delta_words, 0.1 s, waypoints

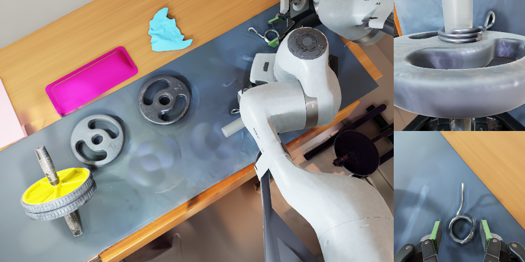R 218 981 553, -61 79 1, 6 3 100, 62. L 219 939 333, 7 100 4, -52 0 86, 28. Camera 1005, 0 97 26, 100 0 0

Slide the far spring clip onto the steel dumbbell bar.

R right 1 down 7 away 2 tipaway 2 ccw 1 open 1 L left 3 away 1 tipaway 0 close 28
